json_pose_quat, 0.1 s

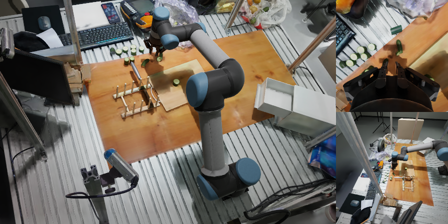R 776 131 92, 1 0 -100, -64 -77 0, 22. Camera -106 603 1348, 36 -29 -88, -35 -92 16
{"arm": {"position": [0.776, 0.131, 0.092], "rotation": [0.001, -0.941, 0.339, -0.003], "gripper": 0.022}}

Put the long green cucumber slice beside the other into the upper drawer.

{"arm": {"position": [0.771, 0.149, 0.086], "rotation": [-0.001, -0.941, 0.339, 0.000], "gripper": 0.034}}
